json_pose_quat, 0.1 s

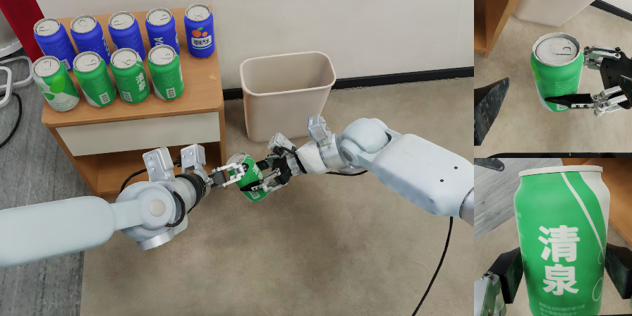R 545 -103 292, 13 81 -57, 86 -38 -34, 65. L 532 -61 372, 52 -55 -66, -15 -82 56, 95. Camera 86 1 1193, 50 -9 -86, -17 -98 0
{"right": {"position": [0.545, -0.103, 0.292], "rotation": [0.369, -0.780, -0.418, -0.284], "gripper": 0.065}, "left": {"position": [0.532, -0.061, 0.372], "rotation": [0.303, 0.911, 0.012, 0.279], "gripper": 0.095}}

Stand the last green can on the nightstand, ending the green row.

{"right": {"position": [0.548, -0.102, 0.297], "rotation": [0.369, -0.777, -0.421, -0.289], "gripper": 0.023}, "left": {"position": [0.532, -0.062, 0.372], "rotation": [0.304, 0.911, 0.012, 0.278], "gripper": 0.096}}
